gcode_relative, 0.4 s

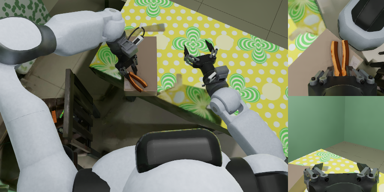R 544 -215 840, 96 15 -26, 15 -99 0, 89. L 456 50 758, -23 -18 -96, -63 78 0, 32. Camera 33 36 1736, 32 -3 -95, -8 -100 0

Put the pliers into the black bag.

T1 G91 G1 X0.0 Y0.0 Z0.0 A0.0 B0.0 C0.0 S89.8
T2 G91 G1 X-0.8 Y1.2 Z51.2 A0.1 B0.1 C-0.1 S0.0
